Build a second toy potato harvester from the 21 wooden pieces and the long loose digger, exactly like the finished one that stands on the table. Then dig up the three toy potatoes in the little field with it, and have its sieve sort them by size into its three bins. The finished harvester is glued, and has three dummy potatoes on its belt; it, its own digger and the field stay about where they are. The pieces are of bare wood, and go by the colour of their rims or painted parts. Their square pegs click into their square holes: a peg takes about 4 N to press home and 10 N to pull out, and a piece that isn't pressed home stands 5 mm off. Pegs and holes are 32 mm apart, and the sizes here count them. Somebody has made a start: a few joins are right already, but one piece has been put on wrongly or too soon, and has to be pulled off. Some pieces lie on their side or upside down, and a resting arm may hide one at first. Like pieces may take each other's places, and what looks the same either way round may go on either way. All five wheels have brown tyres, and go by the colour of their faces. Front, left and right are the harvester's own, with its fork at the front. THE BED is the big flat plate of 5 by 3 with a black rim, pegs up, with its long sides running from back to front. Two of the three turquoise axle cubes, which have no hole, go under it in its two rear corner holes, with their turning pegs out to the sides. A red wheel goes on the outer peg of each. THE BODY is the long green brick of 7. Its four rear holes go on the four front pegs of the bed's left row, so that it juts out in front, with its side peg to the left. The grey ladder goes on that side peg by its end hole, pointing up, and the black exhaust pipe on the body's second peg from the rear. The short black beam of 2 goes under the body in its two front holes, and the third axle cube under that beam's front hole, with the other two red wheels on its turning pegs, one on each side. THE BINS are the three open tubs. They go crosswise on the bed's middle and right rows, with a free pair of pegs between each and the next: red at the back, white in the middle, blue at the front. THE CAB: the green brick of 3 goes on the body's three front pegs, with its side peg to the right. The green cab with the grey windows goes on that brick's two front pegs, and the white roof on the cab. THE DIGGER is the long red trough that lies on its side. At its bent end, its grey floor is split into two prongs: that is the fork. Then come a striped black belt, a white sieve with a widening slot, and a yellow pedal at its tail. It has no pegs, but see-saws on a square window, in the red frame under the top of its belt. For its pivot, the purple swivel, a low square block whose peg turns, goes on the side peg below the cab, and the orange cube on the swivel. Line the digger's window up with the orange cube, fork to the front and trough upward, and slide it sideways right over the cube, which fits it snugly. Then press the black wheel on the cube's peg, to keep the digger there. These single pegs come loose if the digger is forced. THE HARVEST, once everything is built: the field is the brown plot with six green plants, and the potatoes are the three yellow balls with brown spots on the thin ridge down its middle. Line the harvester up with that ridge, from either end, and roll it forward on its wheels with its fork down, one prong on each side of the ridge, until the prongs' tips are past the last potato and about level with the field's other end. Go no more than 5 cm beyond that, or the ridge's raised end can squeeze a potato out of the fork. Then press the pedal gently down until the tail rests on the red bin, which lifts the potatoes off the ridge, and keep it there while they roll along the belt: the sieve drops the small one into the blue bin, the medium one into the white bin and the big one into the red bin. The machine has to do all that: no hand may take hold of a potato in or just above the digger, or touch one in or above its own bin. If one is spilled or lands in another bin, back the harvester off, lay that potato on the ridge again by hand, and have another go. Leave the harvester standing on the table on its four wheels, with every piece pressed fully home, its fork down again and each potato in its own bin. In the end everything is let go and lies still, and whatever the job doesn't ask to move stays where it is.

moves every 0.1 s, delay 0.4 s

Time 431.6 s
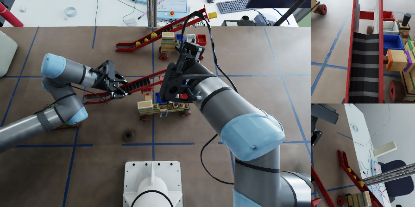C571 R515587318472548583514416553068 L470649321566574508512500401050

R483518477488466455500
R483519480487464457500
R483522481487462458500
R483523482486460460500
